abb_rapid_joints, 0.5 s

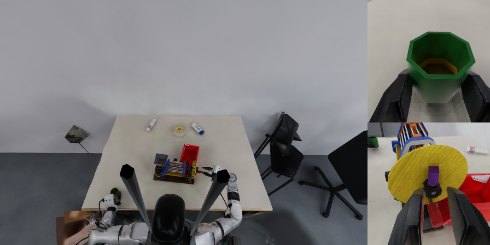R joints -52 -63 36 35 64 -13 75, 339 -151 171, 31 94 -16, 95 -30 9, 21. L joints 8 84 -55 12 -104 -55 -7, 212 399 28, 90 21 -37, 23 -97 1, 46. Camera -49 -47 1061, 65 3 -76, 6 -100 1
T_ROB_R: MoveAbsJ [-51.9,-62.9,35.7,35.2,64.4,-12.8,74.9], vmax, fine, tool0;
T_ROB_R: g_MoveTo 20.9;
T_ROB_L: MoveAbsJ [8.1,84.1,-54.9,11.9,-104.3,-55.4,-6.6], vmax, fine, tool0;
T_ROB_L: g_MoveTo 45.8;

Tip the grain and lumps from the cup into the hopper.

T_ROB_R: g_MoveTo 20.5;
T_ROB_L: MoveAbsJ [8.0,83.3,-54.8,12.7,-104.7,-55.3,-7.1], vmax, fine, tool0;
T_ROB_L: g_MoveTo 0.8;
